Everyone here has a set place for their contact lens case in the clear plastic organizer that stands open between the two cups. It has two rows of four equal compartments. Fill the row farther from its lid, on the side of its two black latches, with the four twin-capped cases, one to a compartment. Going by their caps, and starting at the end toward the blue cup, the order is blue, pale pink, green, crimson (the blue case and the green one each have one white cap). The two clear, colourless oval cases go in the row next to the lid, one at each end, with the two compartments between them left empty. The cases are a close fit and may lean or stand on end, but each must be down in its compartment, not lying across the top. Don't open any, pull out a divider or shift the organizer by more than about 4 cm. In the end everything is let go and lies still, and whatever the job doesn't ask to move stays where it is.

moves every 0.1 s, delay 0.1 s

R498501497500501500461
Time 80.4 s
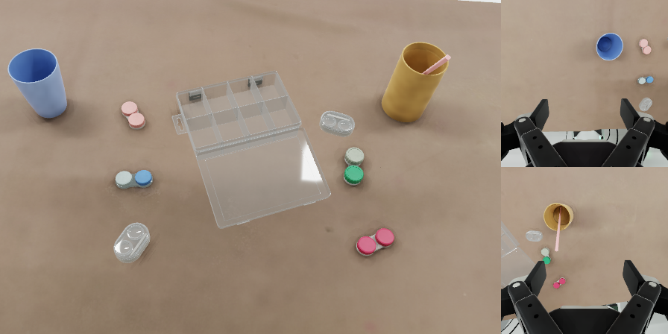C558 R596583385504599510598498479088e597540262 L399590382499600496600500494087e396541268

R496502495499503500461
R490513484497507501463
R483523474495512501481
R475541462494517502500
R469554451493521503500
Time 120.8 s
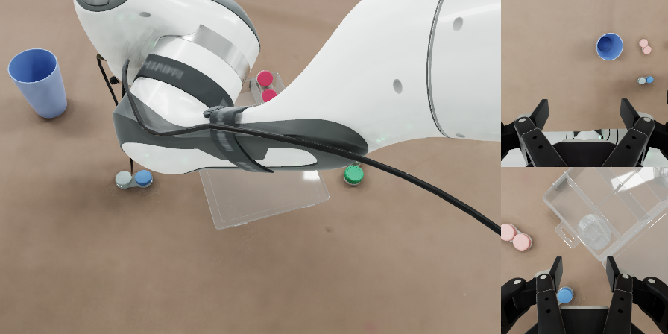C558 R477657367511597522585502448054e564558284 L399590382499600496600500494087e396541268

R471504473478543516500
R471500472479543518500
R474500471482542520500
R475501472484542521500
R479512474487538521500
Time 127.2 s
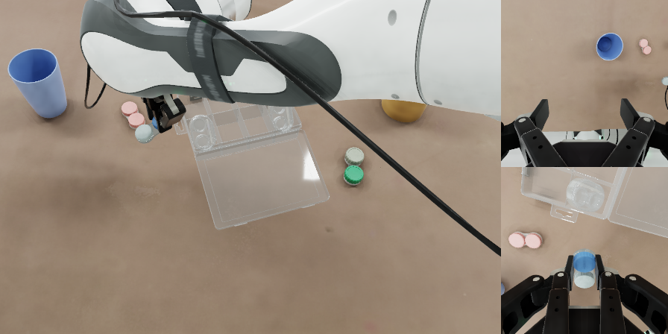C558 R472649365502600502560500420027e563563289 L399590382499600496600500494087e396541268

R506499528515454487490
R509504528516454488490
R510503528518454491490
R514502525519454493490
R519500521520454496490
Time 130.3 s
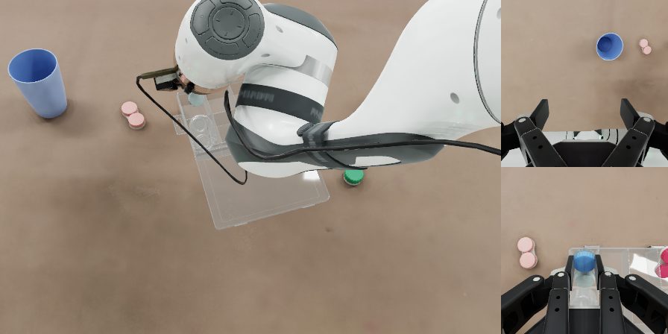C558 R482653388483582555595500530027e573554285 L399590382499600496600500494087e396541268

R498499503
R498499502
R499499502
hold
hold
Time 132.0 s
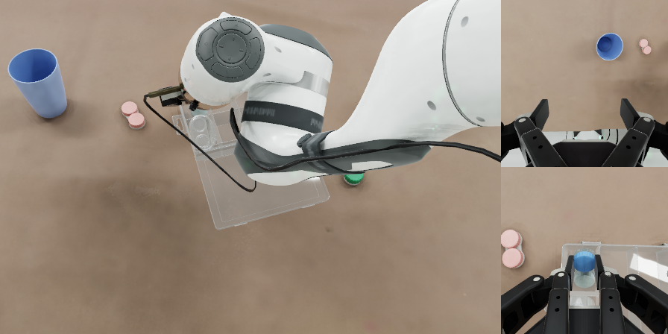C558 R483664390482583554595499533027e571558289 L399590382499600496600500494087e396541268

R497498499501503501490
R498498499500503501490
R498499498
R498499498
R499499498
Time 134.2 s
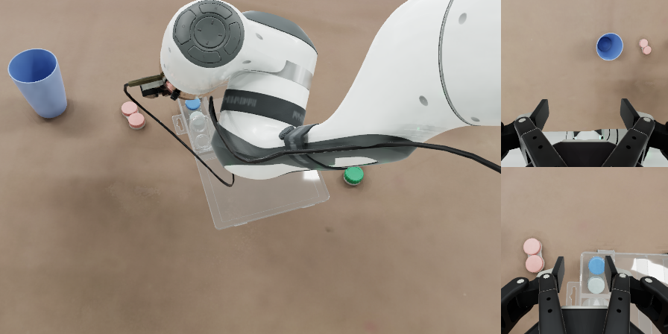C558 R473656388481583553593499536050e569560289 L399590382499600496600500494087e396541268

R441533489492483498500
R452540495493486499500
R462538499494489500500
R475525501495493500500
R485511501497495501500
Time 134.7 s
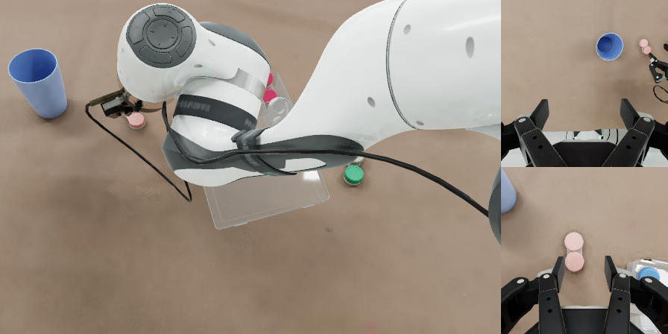C558 R458667385476586545587499549050e564567295 L399590382499600496600500494087e396541268

R490501500498497501500
R494497498498497500500
R495497496498497500500
R495499496498497500500
R497500496498498500500
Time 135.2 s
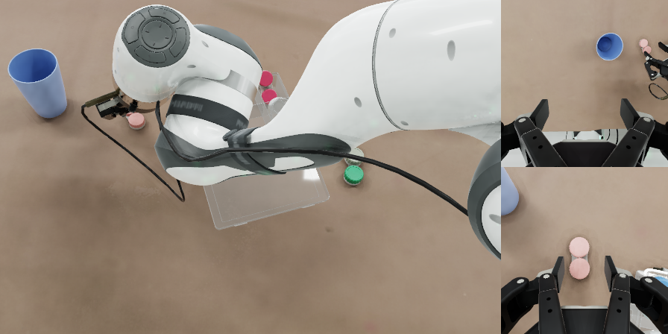C558 R457667386475586544586499550050e563570296 L399590382499600496600500494087e396541268

R498501498
hold
hold
hold
hold
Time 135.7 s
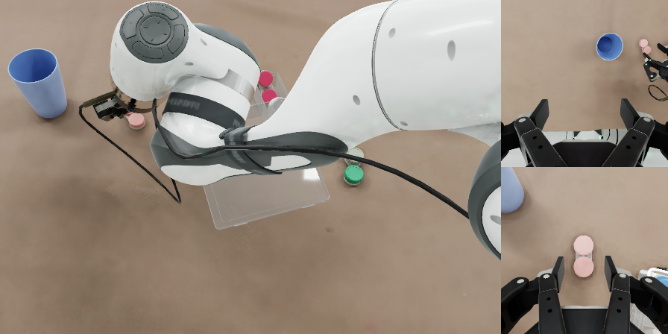C558 R456667385475587543586500552050e562570296 L399590382499600496600500494087e396541268

R500507500
R499513500
R499519500
R498521501
R497518502
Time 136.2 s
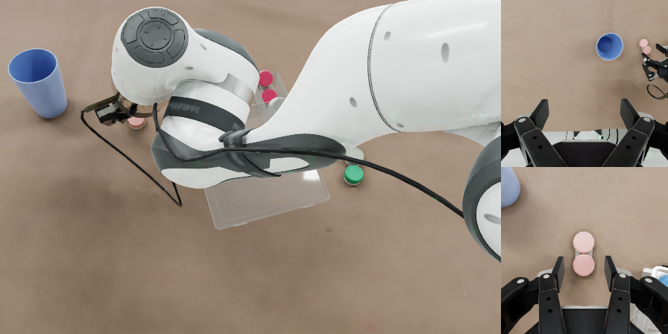C558 R456670384475588541586500552050e562571297 L399590382499600496600500494087e396541268

R497513504
R498507505503500501500
R498502505503500501500
R498499504504500501500
R498498504504500501500
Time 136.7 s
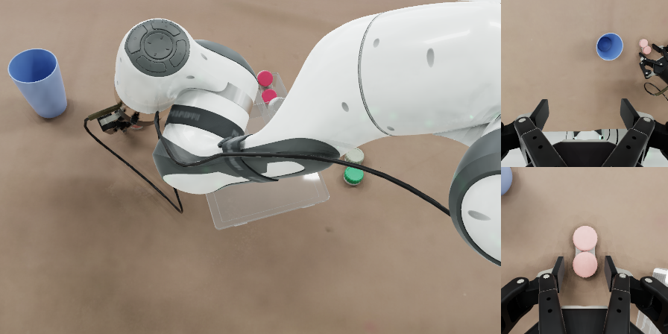C558 R456675384475588540586501552050e561573299 L399590382499600496600500494087e396541268

R499498504504500501500
R499499504504500500500
R500499503503500500500
R500499502
hold
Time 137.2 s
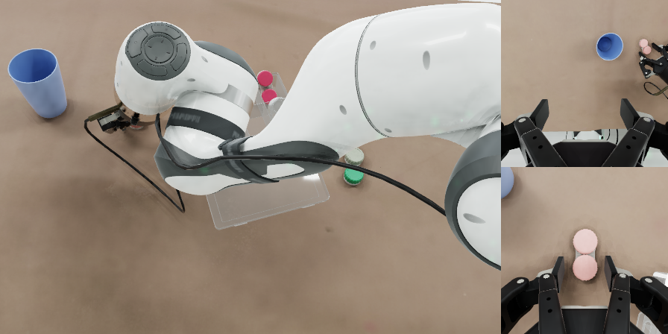C558 R455675384474587541585500553050e561574298 L399590382499600496600500494087e396541268

hold
hold
hold
hold
hold
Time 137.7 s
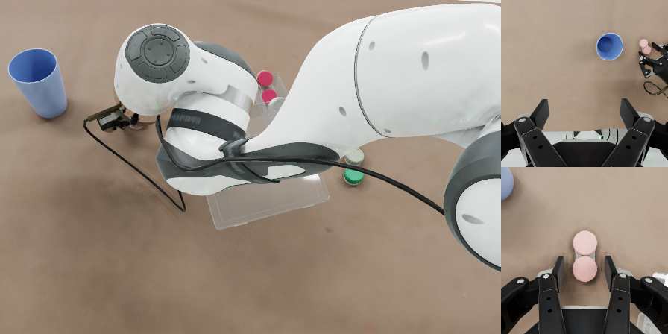C558 R455675385474587542585500552050e561574298 L399590382499600496600500494087e396541268

R501499499500500500460
R501499499500500500460
R501499499500500500460
R501499499500500500470
R502495499499497499472
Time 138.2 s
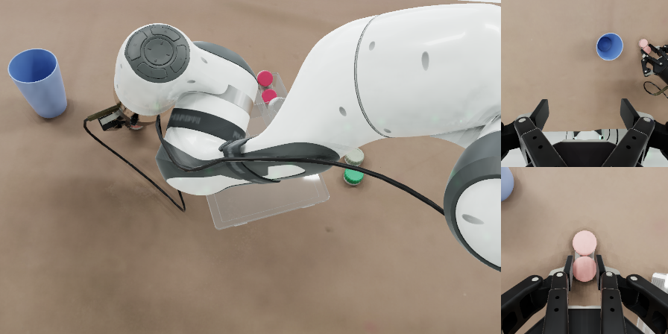C558 R455675385474587542585500552029e561573299 L399590382499600496600500494087e396541268

R504490500499494499472
R508474500496483497472
R513459500493473495490
R520448500490463492490
R518456500491470494490
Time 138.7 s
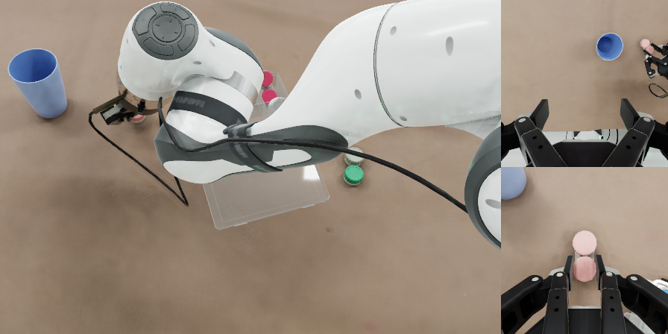C558 R458667386471589534573498568029e566572300 L399590382499600496600500494087e396541268

R518454498491465493490
R516464493490459491490
R516469491489451488490
R515479494490447488490
R512491497490446489490
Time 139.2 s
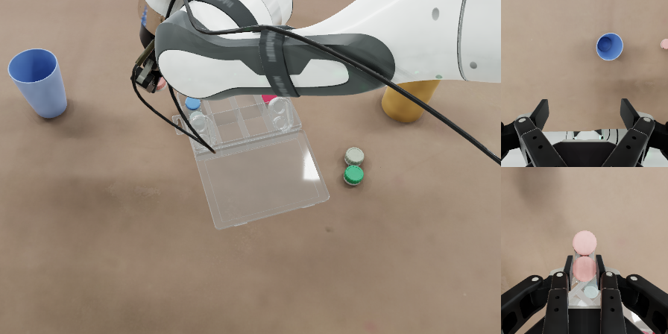C558 R467652387476595517538493592029e575570303 L399590382499600496600500494087e396541268

R510501497491446489490
R509506497491445489490
R508507498495445489490
R509505500498445489490
R511503500501445489490
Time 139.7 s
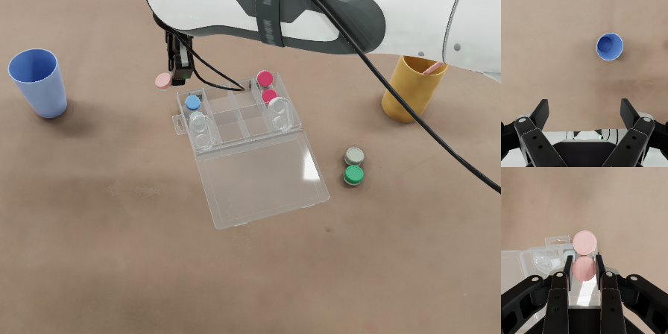C558 R476651388491600501472497596029e571578307 L399590382499600496600500494087e396541268

R514502500503445489490
R516500500506445490490
R519500499507444490490
R522500497509444491490
R526500494511443492490
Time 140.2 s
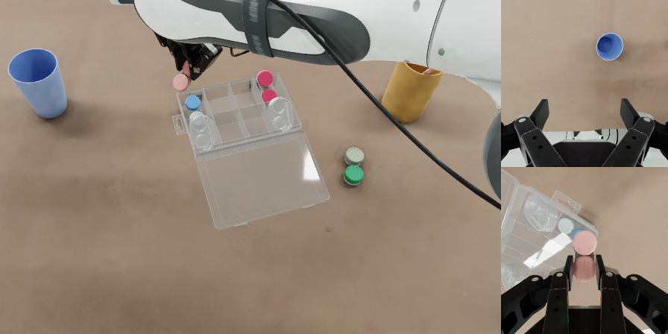C558 R481651393504599509419498559029e570579307 L399590382499600496600500494087e396541268

R530499492512444494490
R534500489513444494490
R535502487512448495490
R533505485511453496490
R527510484508464497490
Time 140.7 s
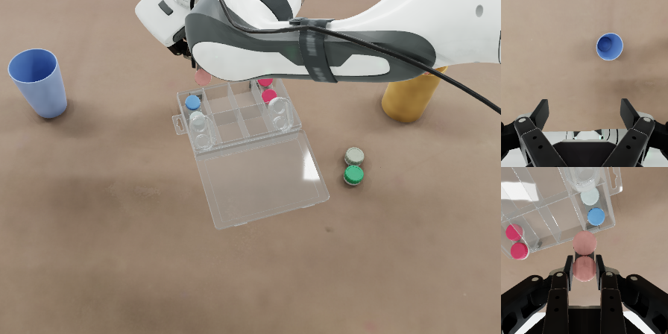C558 R489650396495595529400497492029e584569305 L399590382499600496600500494087e396541268

R520514484505474498490
R512511485503483498490
R506506486501489498490
R504501488500493498490
R504498490500495498490
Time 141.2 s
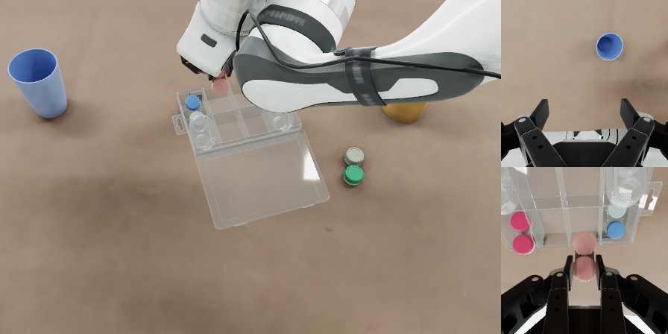C558 R492655395489594532404498474029e592565303 L399590382499600496600500494087e396541268

R504497491500495498490
R505497492500495498490
R505498492500496499490
R505498495
R504499497
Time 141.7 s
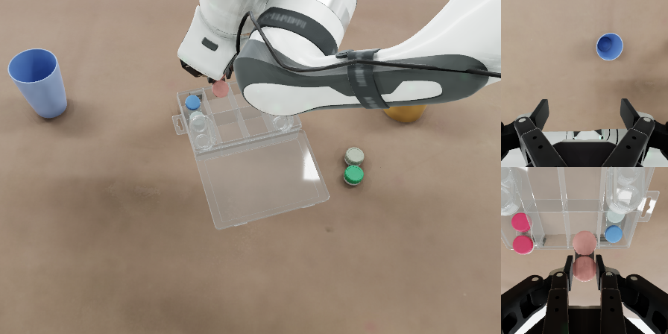C558 R493654393489594533405500470029e593565303 L399590382499600496600500494087e396541268

R502500498
hold
R498500499
R497500500
R498500500
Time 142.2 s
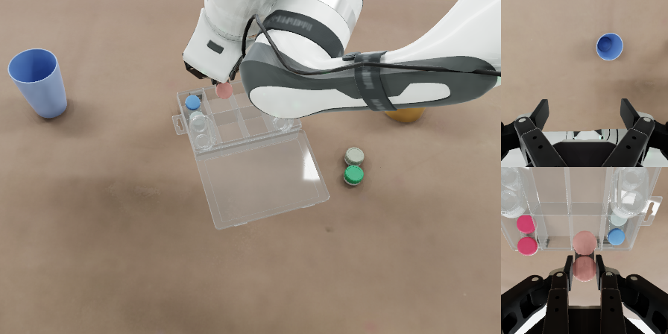C558 R494654392489594533405500469029e594564302 L399590382499600496600500494087e396541268

R498500500
R498500500
R498500500
R498500500
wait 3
R499500501
R499505502
R499511502
R499519502
R498527502
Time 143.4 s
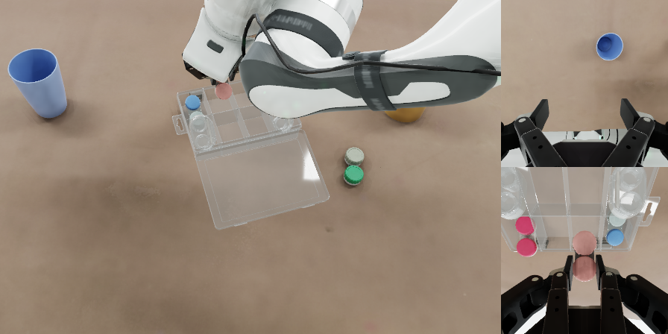C558 R494654392489594532405499470029e594564302 L399590382499600496600500494087e396541268

R498530502
R497531501
R497525502
R498520503
R498514503
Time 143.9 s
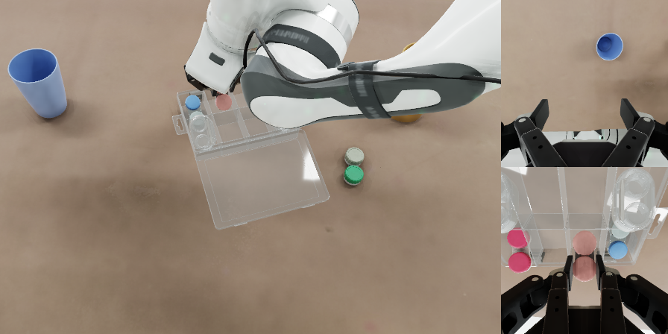C558 R494661392488595530405498469029e593566304 L399590382499600496600500494087e396541268

R498510503503501499490
R499508503503501499490
R499507504503501499490
R499507504503501499490
R499507504503501499490
R499507503
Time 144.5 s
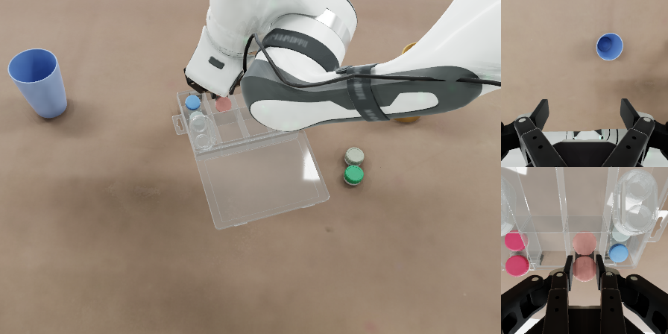C558 R494663392489595530405498469029e593567304 L399590382499600496600500494087e396541268

R498506502
R499503501
hold
R500499502
R501498502
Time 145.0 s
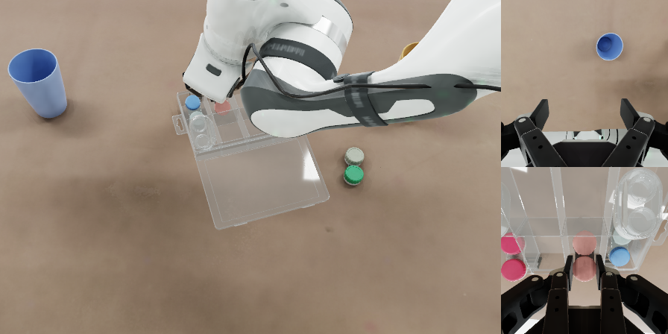C558 R493665393489594532405499470029e592568305 L399590382499600496600500494087e396541268

R501498501
R501498501
R501498501
R501498501
R501498501
R501498501
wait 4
R501499500500500499523
R501499500500500499523
R501494499500500499523
R502489499500500499514
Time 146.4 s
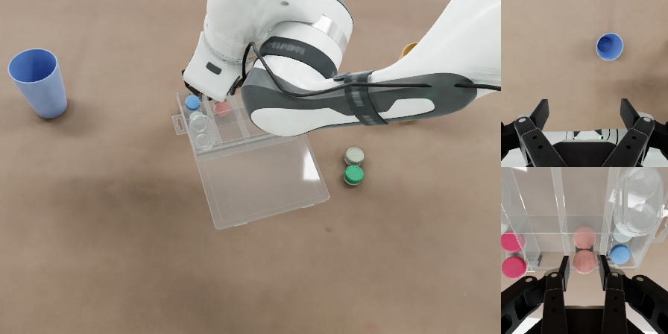C558 R493664393489594532405499470045e593567305 L399590382499600496600500494087e396541268

R513479494498503499500
R525470488496505498500
R549472476491510497500
R569478465487514497500
R587489454484517496500
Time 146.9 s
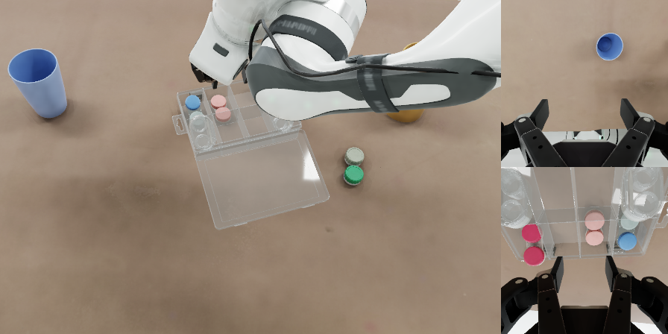C558 R501656392492595529402498479052e597562300 L399590382499600496600500494087e396541268

R597498448483518496500
R601509444483518496500
R601518443483518497500
R592531447484517498500
R583540451485516499500
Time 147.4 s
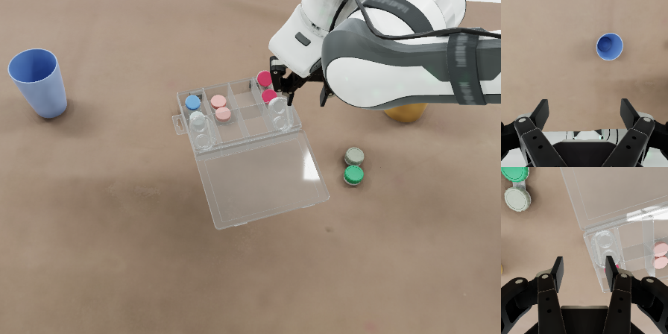C558 R537657378499599510400499505052e608551286 L399590382499600496600500494087e396541268

R558537461489511500500
R535530471492507501500
R514516480495503502500
R502506487497501502500
R497501491
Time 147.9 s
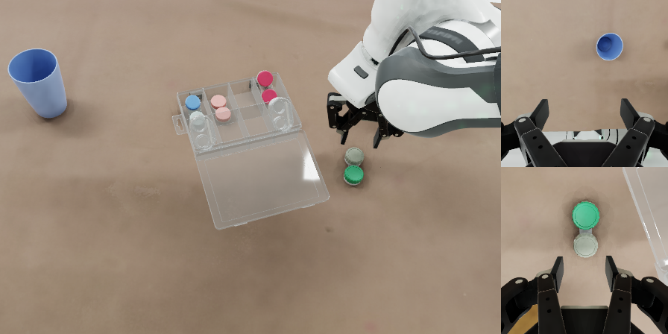C558 R553668369502600501401502515052e613549281 L399590382499600496600500494087e396541268

R496500493
R497500493
R497500493
R498499494
R500499496
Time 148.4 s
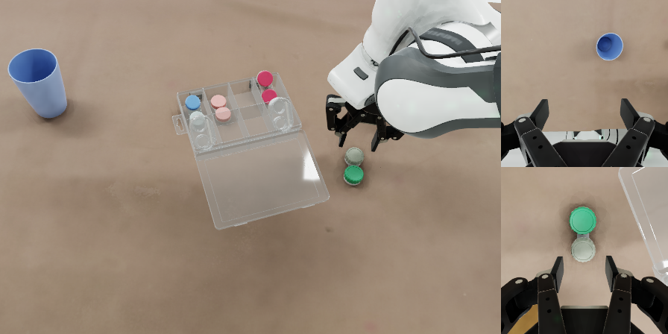C558 R552668368499600499401500516052e613548280 L399590382499600496600500494087e396541268

R502499498
R502499499
hold
hold
hold
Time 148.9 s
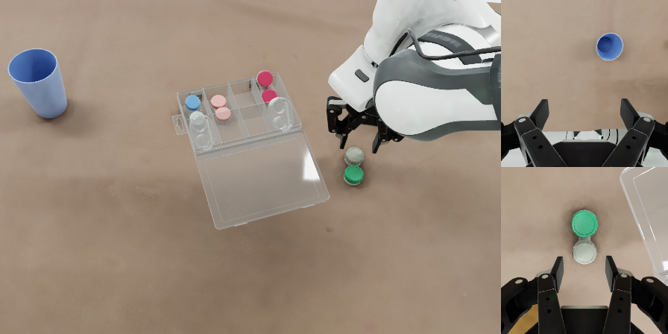C558 R553668367500600500401500516052e611547279 L399590382499600496600500494087e396541268

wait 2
R498506500
R498513499
R498519499
R498523500
R497522501
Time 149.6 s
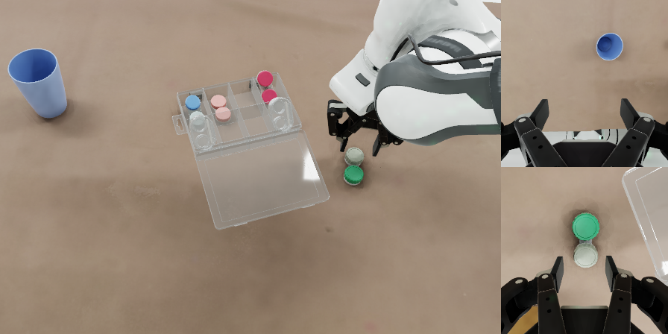C558 R553670366500600499401500516052e611547279 L399590382499600496600500494087e396541268

R496520503
R495516504
R495513504
R495511504
R495509504
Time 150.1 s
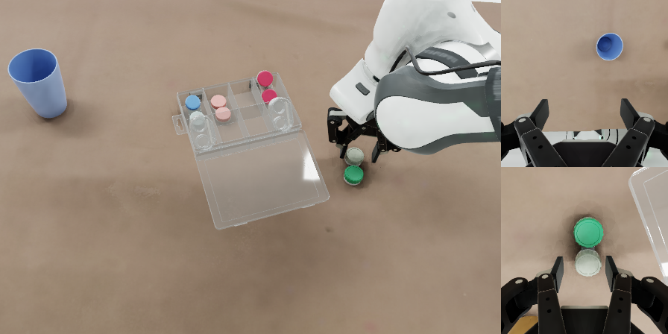C558 R553673366499600499401500515052e611548280 L399590382499600496600500494087e396541268

R495509505
R495509505
R495508504
R496505504
R498501505
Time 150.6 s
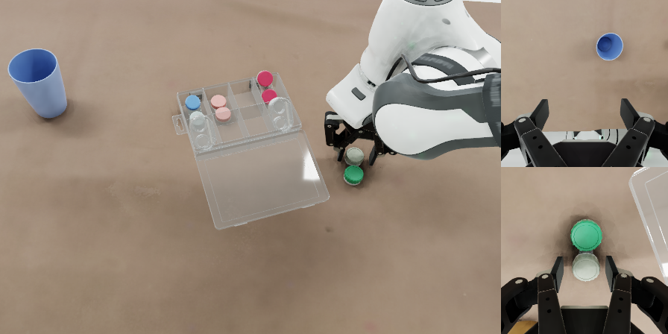C558 R552675366500600499401500515052e612549282 L399590382499600496600500494087e396541268

R499498505
R501497504
R502497501
R502498499
R502498498
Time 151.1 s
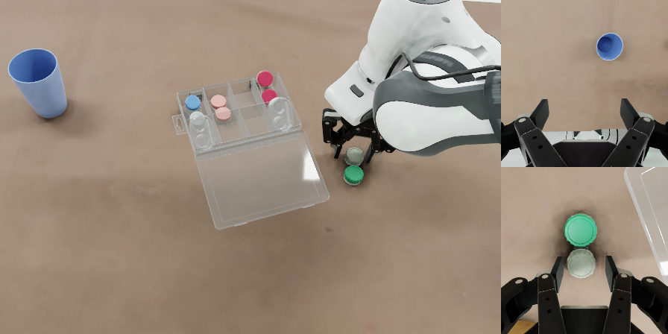C558 R552676368498600499401498516052e614551284 L399590382499600496600500494087e396541268

R502499498
R502499499
R502498499
R502498500
R502498500
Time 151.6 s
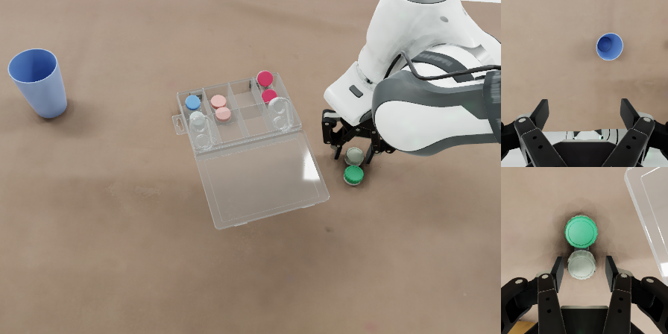C558 R552676367499600499401499516052e613551284 L399590382499600496600500494087e396541268

R502499500
R502499499
R502499499
R502499499501500499460
R502499499501500500460
R501499499501500500460
R501500498500500500468
R500496498500500500470
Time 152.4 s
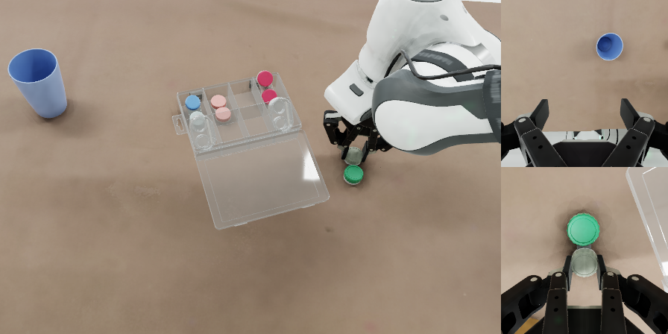C558 R552675368500600500401500516031e613550283 L399590382499600496600500494087e396541268

R499493498500500501470
R492476503504498500470
R485461508507496500490
R471445518515492499490
R460435527521489499490
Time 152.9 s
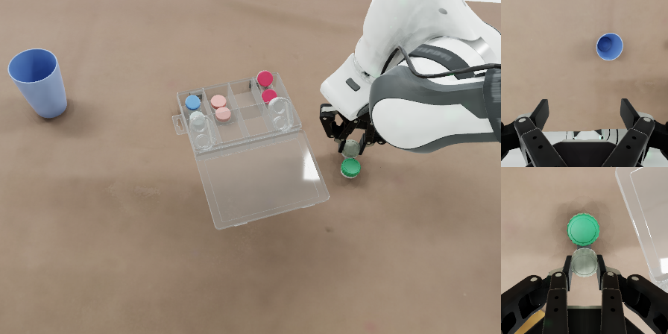C558 R549669369500600505401500513031e611548280 L399590382499600496600500494087e396541268

R450438535527486499490
R446445540530484499490
R445463544532483499490
R441477545532483501490
R438489545531483505490
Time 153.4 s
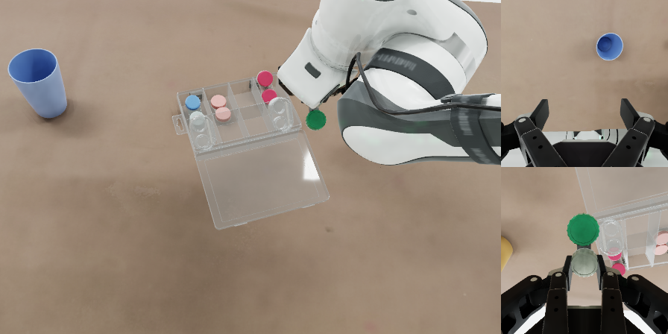C558 R528648383498590544400502492031e599544273 L399590382499600496600500494087e396541268

R438496544528483507490
R452503534517487507490
R455510533514488508490
R454512534514488508490
R460517531511490508490
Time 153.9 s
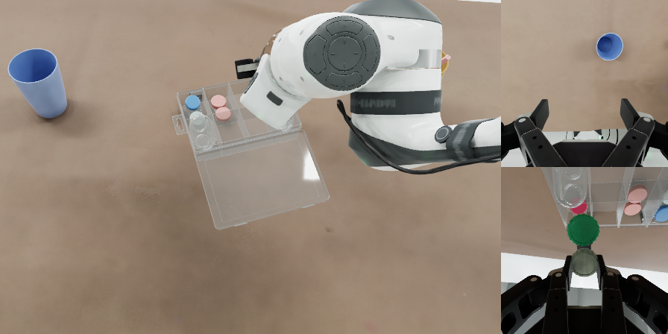C558 R512645393487572568403504477031e595547280 L399590382499600496600500494087e396541268

R468523525507492507490
R478522518502495505490
R486517513500497504490
R492512510499499502490
R494509508
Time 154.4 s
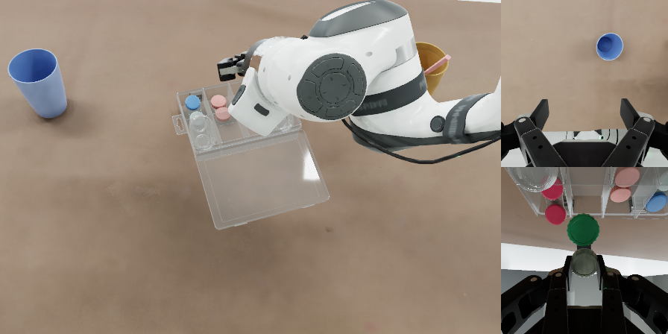C558 R504648398478564573405501470031e594553289 L399590382499600496600500494087e396541268

R494508507
R495509507
R496509506
R497509505
R498506503
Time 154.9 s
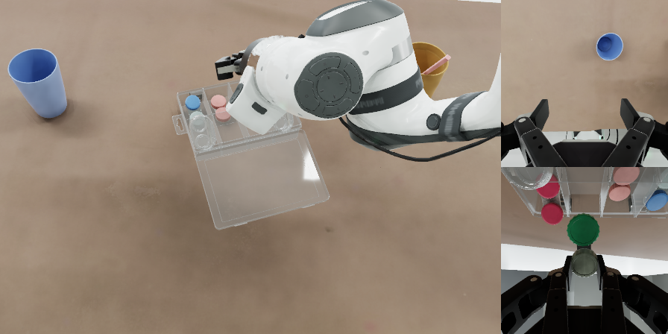C558 R503650400477564573405500470031e594554291 L399590382499600496600500494087e396541268

R499503502
hold
R500497500
R501497499
R501497498
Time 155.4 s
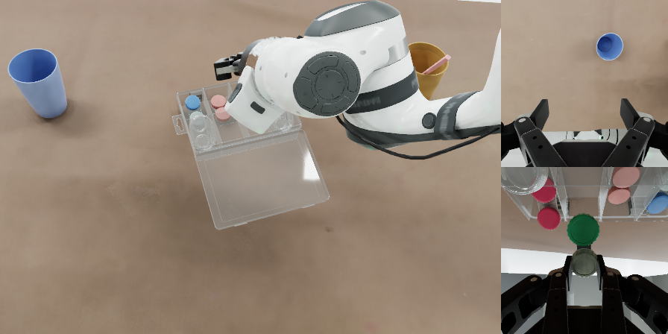C558 R502651401477565573405499470031e594555293 L399590382499600496600500494087e396541268

R502498498
R502498498
R502498498
R502498498
R502498498
R502504498
R502511498
R502521498
R501530498
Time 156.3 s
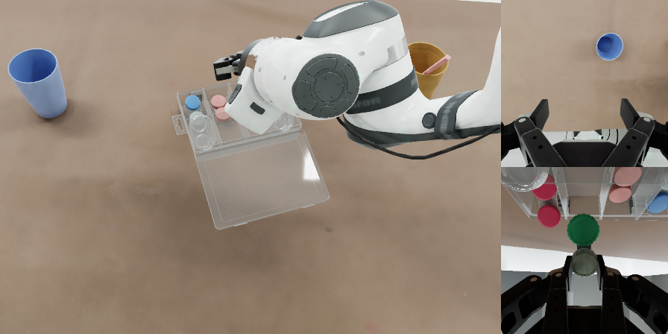C558 R503651401477563574405501469031e594556294 L399590382499600496600500494087e396541268

R500535498
R499536498497500502490
R498531499497500502490
R498525500497500502490
R497517501498500502490
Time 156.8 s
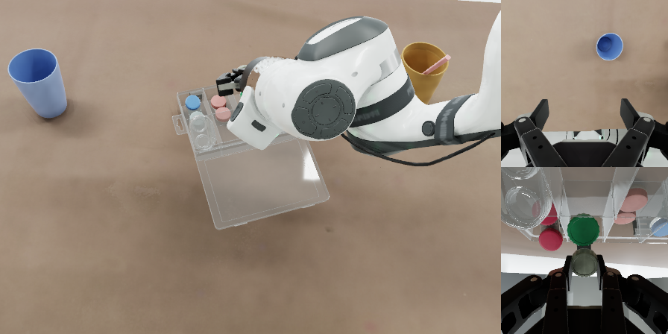C558 R504660400477564574405502469031e594558296 L399590382499600496600500494087e396541268

R496511501
R496508501
R496507502
R496507502
R496507502
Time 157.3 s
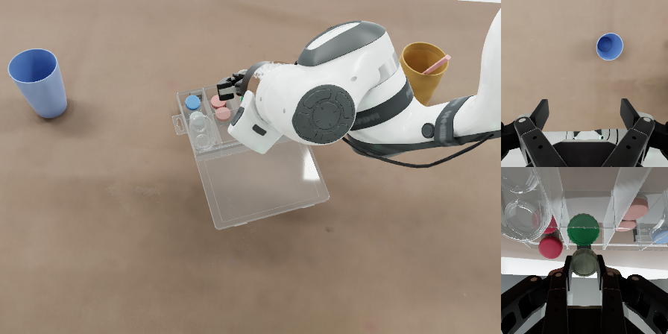C558 R504661400477564574405501469031e594559297 L399590382499600496600500494087e396541268

R496507502
R497506502
R498504502
R498502502
hold
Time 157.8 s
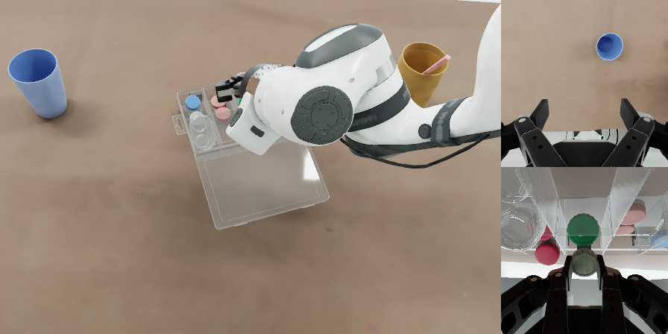C558 R503663400476564573405500469031e594560298 L399590382499600496600500494087e396541268

hold
R500498499
R501498499
R501498499
R502498499
R502498499
R502498499
R502498499
R502498499500500499521
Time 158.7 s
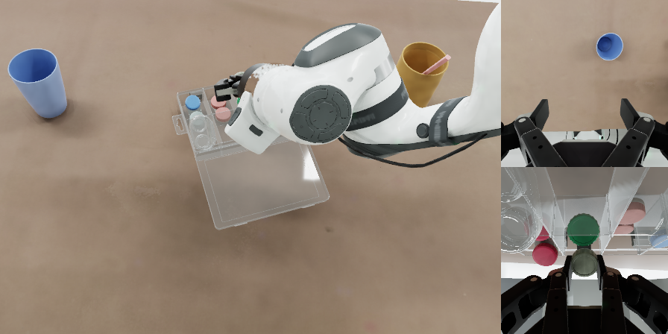C558 R502663400476564573405499469031e594561299 L399590382499600496600500494087e396541268

R502498499500500499521
R502494499500500499521
R503489499500500499512
R512474499
R521461499
